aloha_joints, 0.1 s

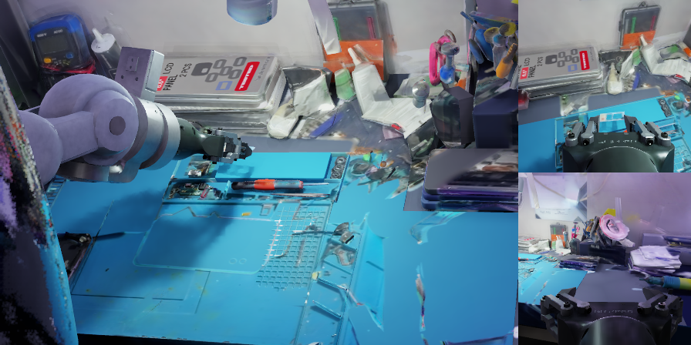R joints -105 71 31 128 13 -15 -1, 424 -217 115, 95 16 -27, 17 -99 1, 102. L joints -10 -45 72 -69 -101 24 -15, 741 250 57, 66 -15 -73, -22 -97 0, 40. Camera -114 -196 852, 67 33 -66, 24 -94 -23
[-0.168, -0.781, 1.249, -1.205, -1.757, 0.426, -0.258, 0.39, -1.827, 1.245, 0.542, 2.227, 0.235, -0.254, -0.020, 1.00]

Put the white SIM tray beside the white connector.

[-0.170, -0.766, 1.252, -1.144, -1.741, 0.416, -0.211, 0.32, -1.827, 1.245, 0.542, 2.227, 0.235, -0.254, -0.020, 1.00]
